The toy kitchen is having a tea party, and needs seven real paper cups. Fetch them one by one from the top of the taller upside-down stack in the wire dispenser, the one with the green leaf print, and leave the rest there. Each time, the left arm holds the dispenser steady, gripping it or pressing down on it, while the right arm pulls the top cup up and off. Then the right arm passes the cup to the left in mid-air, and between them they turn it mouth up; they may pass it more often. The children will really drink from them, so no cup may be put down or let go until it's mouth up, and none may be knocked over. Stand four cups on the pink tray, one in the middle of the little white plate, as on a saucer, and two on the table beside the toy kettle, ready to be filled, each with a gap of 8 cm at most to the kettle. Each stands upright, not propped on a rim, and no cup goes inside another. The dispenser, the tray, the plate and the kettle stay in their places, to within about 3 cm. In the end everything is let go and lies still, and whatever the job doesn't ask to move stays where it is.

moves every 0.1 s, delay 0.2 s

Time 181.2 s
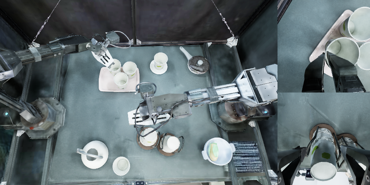C570 R513671274500600499401500489061 L465690360529594516566493425001

R500492495 L496501500
R500492495 L497500501
R501493496
R500493496
R500494498
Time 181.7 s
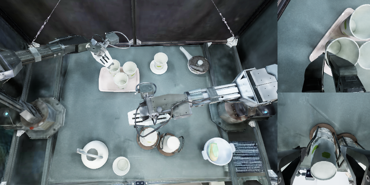C570 R513670273500600499401500488061 L464690360528595516566493425001

R500495499
R500495499
R500495499
R500495499
R500495499
R500494499
R501496499
R501496499
R500497499
R501497500
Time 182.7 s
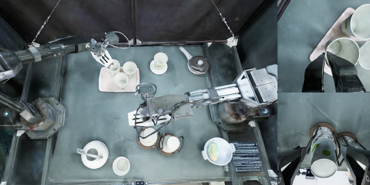C570 R513669273499600499401499489061 L464690360528595516566493425001

R500497500
R500497500
R500497500
R500497500
R500497500
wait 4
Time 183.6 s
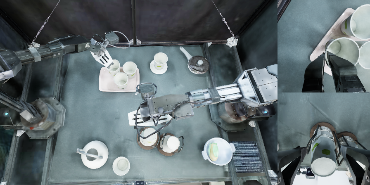C570 R513669273499600499401499489061 L464690360528595516566493425001

hold
L501502500
L502504501
L502506501
L501509500
L500512500
L500514499
L499515499
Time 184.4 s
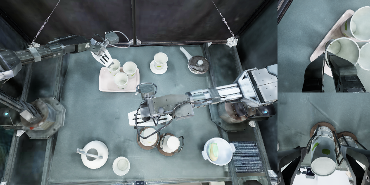C570 R513669273499600499401499489061 L465691361529594517566493425001

L500515499
L499515498
L500514499
L499515498
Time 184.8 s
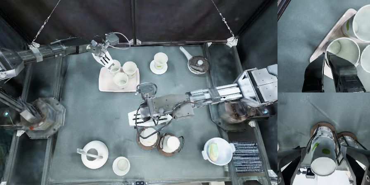C570 R513669273499600499401499489061 L465694361529594517566493426001

L499515498
L500500500500500500499
L500500500
hold
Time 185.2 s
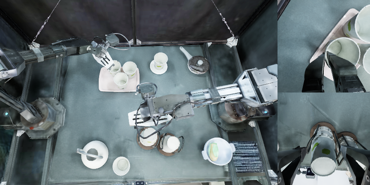C570 R513669273499600499401499489061 L465694361530594518566493426001

hold
hold
L501501500500500500525
L500501501500500500525
L500501501500500500518
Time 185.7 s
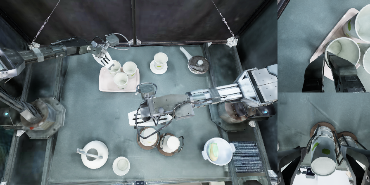C570 R513669273499600499401499489061 L465694361530594518566493426007

hold
hold
hold
hold
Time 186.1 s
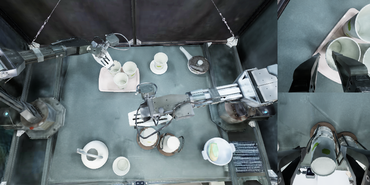C570 R513669273499600499401499489061 L465694361529594517566493425025

L501493500
L501485500
R501502495 L502468498501500499500
R501503489 L503452497502501498500
R501505483 L510458473509508495500
R501507480 L516472447516516493500
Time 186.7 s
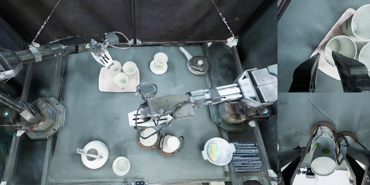C570 R514669271499600499401499489061 L464687360529594517566493425025

R502508481 L522491427519523489500
R502510484 L523502422518526487500
R501510489 L520510424515527485500
R501511492 L518514425513527484500
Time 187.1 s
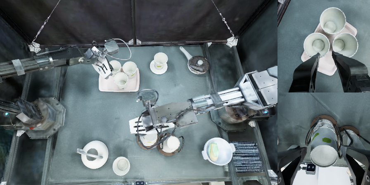C570 R514669264497600499401497488061 L473680338548584528544505410025

R501510496 L518516425510527483500
R501509498 L518516425507528483500
R501509500 L517516428504528483500
R501509500 L515518431501526484500
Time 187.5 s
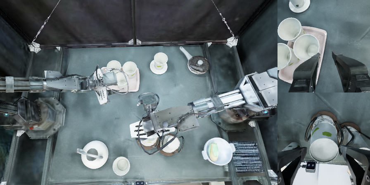C570 R514669263497600499401497488061 L481684313572567518515511402025

R501509500 L514520435498523487500
R501509500 L514519438496522488500
R501508500 L513519442494520490500
R500505501 L512520445492519491500
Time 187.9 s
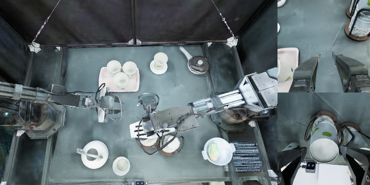C570 R514670263498600499401498489061 L488687294584554499492511401025

R500503501 L512520450491517493500
L515518454491515493500
L519517463493512495500
L521518470494509496500
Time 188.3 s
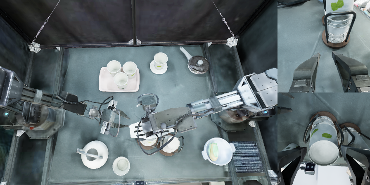C570 R515671263499600499401499489061 L495694277587543476472504404025

L521519478495506497500
L520520482496505499500
L514520487497503500500
L509521490
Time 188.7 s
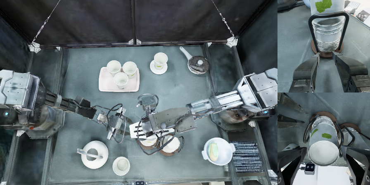C570 R515671263499600500401499489061 L502699271587538469466501406025

L502519492
L497517495
L495513496
L494510497
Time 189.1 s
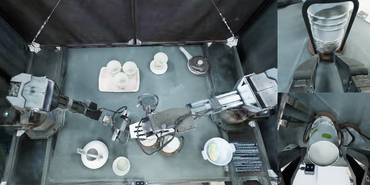C570 R515671263499600500401499489061 L504705270587537468465499406025

L494510497
L494510497
L493511497501501503500
L493510497501501503500
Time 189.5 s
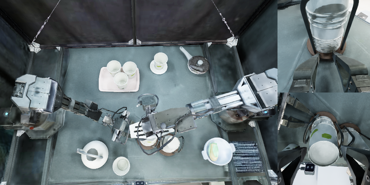C570 R515671263499600500401499489061 L505705270588535467465500406025

L494509496
L493510496500501503500
L493510497500501503500
L494510498
L493510497501501503500
R500499500500501500484 L493511497501501503500
R500499500500501500484 L493511497500501503500
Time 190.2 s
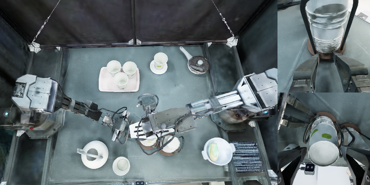C570 R515671263499600500401499489058 L505704270588535467465500406025

R500500500500501500490 L493510497500501503500
R500500500500500500495 L493510497500501503500
R500499500500500500495 L493510497500501503500
R500499500500500500495 L493510497500501504500
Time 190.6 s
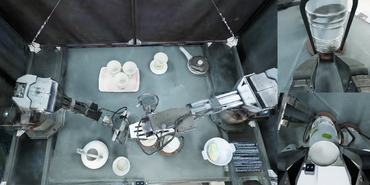C570 R515671263499600500401499489050 L505704270588535467465500406025

R500500500500500500505 L493510497501501503500
L493510497501501503500
R500492500 L494509497500501503500
R500484500 L493511497500501504500
R500468499 L493510497500501504500
R499454499 L493509497500501503500
R499441503498501507500 L493510497500501504500
R500433506497502512500 L493510498500501504500
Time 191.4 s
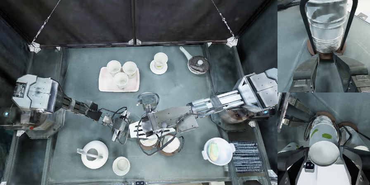C570 R515663263500600500401500489050 L505704270588535467465500406025

R499446515495503526500 L493503499500501503500
R500463523493503537500 L493496500500500502500
R499481527493504543500 L491481506499498499500
R499491528494504543500 L490465511497497496500
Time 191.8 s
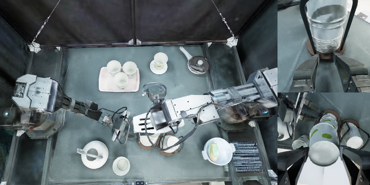C570 R514647266475597494404474492050 L504704270587536467464500407025

R499497525496503542500 L487449520495494492500
R499498524498503541500 L483442525494492490500
R499499523499503540500 L481437527494491487500
R499498522500502539500 L480436529494491487500
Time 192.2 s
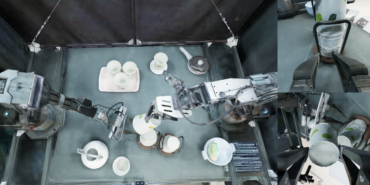C570 R513645276426566489433426502049 L500686277593525472471500404025

R499499521501503537500 L479436529494491486500
R499498521501504535500 L479437530495490486500
R500499518502503533500 L480440528497491487500
R500499517502503531500 L481442527497491487500
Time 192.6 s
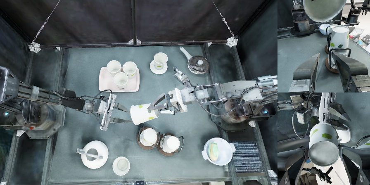C570 R512644283404527491472404505049 L493662287598506482482500402025

R500501515502504527500 L484448526498491488500
R500501513502504523500 L488452524498491489500
R500502511503503518500 L500462521498493491500
R500503510503503515500 L510469518497494492500
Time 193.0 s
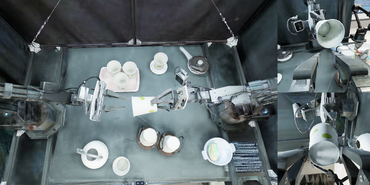C570 R511643287400497495502400505049 L488644295599491492492501400025

R500504508502503510500 L522484511498497496500
R500504506502502507500 L529497505
R500504504501502503500 L529507501
R499505504 L526507498
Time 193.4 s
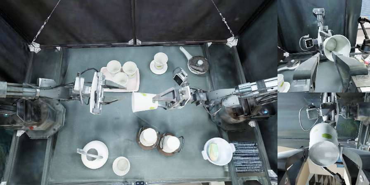C570 R511642289402482497518402504049 L494636301599484498498500400025

R499506503 L520506496
R499505502 L515505495
R499505502 L509504496
R499505502 L505503496
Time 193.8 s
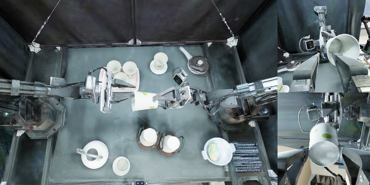C570 R511642289402481498519402504049 L499637301599484498498500400025

R499505502 L503503496
R499505502 L503503496
R499505502 L503503496
R499505502 L503503496
R500504501 L502503495
R500503501 L502503495
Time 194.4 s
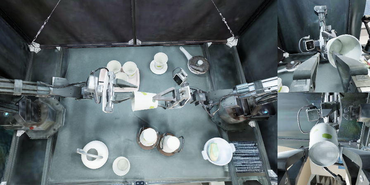C570 R511643289402481498519402504049 L500637301599484498498500400025

R500502502 L502503495
L502503496
L502503496
L502503496
L502502497
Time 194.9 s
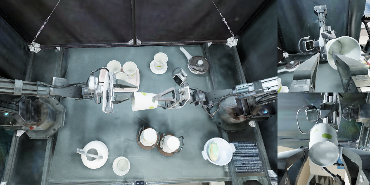C570 R511643290402481498519402503049 L500638301599484498498500400025

L502502497
L502502497
L502502497
L502502497
L502502497
L501502498
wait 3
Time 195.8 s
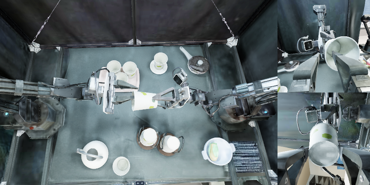C570 R511643290402482498518402503049 L501638300599484497497500400025

hold
L500500500500499499475
L500500499500499499474
L500500500500500500487
hold
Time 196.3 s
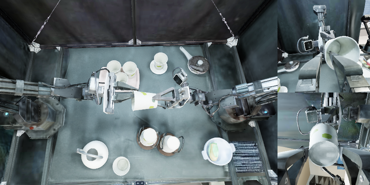C570 R511643290402482498518402503049 L501638300599483498498500400001

hold
hold
hold
hold
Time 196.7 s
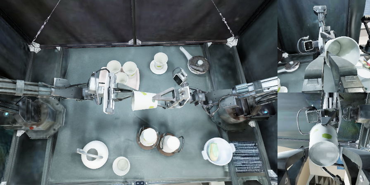C570 R511643290402482498518402503049 L501638300599483498498500400001

hold
hold
R500500499500499500514
R500500500500500500512
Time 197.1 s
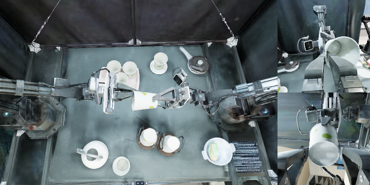C570 R511644290402482498518402503049 L501638301599484497497500400001

R500500500500500500509
hold
hold
hold
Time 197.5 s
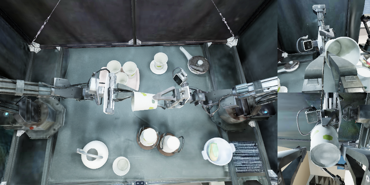C570 R511644290402482498518402503061 L501638300599484497497500400001

hold
R507501499
R515503500
R523506498500499496500 L492500502500498503499
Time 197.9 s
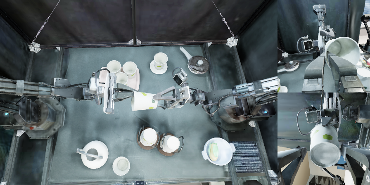C570 R511644290402482498518402503061 L501638300599484497497500400001

R527510497500499491500 L484501505501495506499
R518515495500498481500 L474506513502491514499
R507519493500498474500 L469511519502488520499
R497520492499498468500 L465515529501485527499
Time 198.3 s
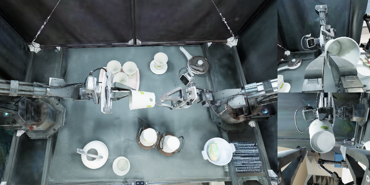C570 R520648290400497497503400503061 L495638303600494504504501400001

R492517490499497466500 L463520536499482532499
R489517487499497463500 L460523543496481536499
R487517487501497461500 L460520545492480537499
R485517486501497458500 L458520551488479539499
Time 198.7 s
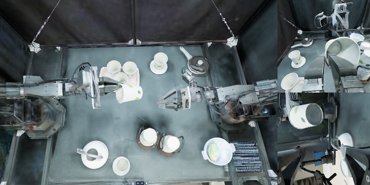C570 R518656287408539496461408503061 L482645314592532523523503403001

R485519485501496456500 L456521555486478541499
R486519484501496455500 L454529555480479540499
R486519483501497455500 L454537554475479539499
R489517482502497459500 L460550546475483532499
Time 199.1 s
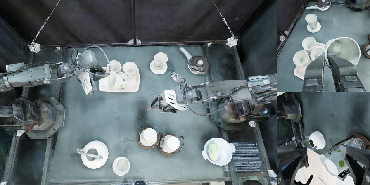C570 R514664283442582495418442499061 L466654331559575531546500411001

R491514481502496462500 L467558538477486525499
R495511479502496469500 L481562522485492515499
R499509478502496474500 L491561512492495507499
R501505480502496482500 L497554503497499503499
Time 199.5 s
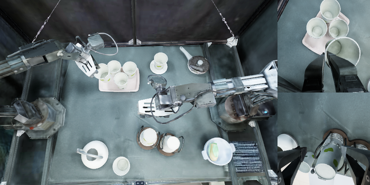C570 R513670279480598497402480494061 L455671343534592518560494420001

R501503483502496487500 L498548501
R500498489501498494500 L497535501
R499495493 L497527501
R499493496 L496516501
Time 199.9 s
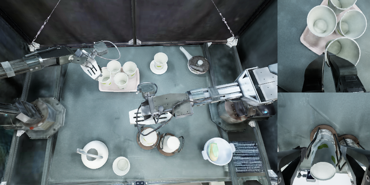C570 R514673274500600499401500489061 L456686343532593516561493421001

R499494497 L496510500
R500494497 L496507500
R499494497 L496505501
R499494497 L496505500
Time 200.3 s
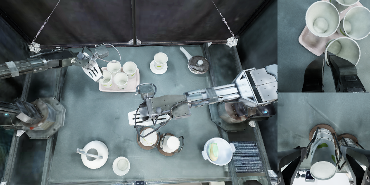C570 R514673274500600499401500489061 L456689343532593516561493421001

R499494497 L496505500
R500494497 L496505500
R500494497 L496505500
R500494497 L496505500
R500494497 L497504501
R499494497 L497503501
R499494497 L498502501
R500495497
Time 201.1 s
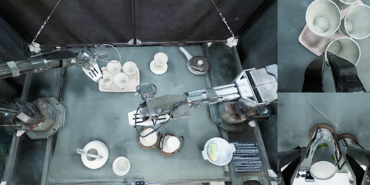C570 R513673273500600499401500489061 L455690343532594516561493421001

R500495497
R500495497
R500495497
R500495497
R500495497
R500495497
R500495497
R500495497
R500495497
R500495499
R499496500
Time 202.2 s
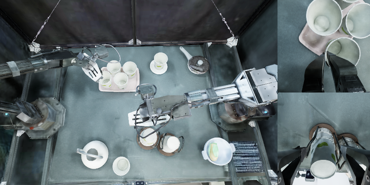C570 R514672273500600499401500489061 L455690344531594516561493421001

R499497500
R500496500
R500496500
R500497500 L500501500
R500497500 L501503500
R500497500 L500506500
R500497500 L500508500
R500497500 L500508500
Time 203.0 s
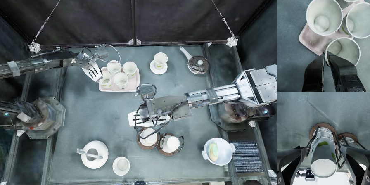C570 R513672273500600499401500489061 L455691344531594516561493421001

L500508500
L500508500
L501508500
L501508500
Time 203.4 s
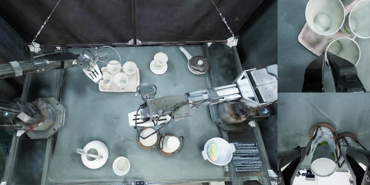C570 R513672273499600499401499489061 L455694344531594516561493421001

L500500500
L500500500
hold
hold
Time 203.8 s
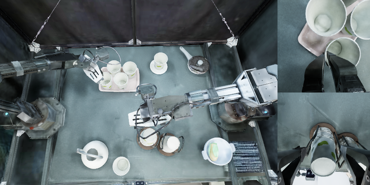C570 R513671273499600499401499489061 L455695344531594516561493421004

L500500499500500500525
L500500499500500500525
L500500500500500500518
hold
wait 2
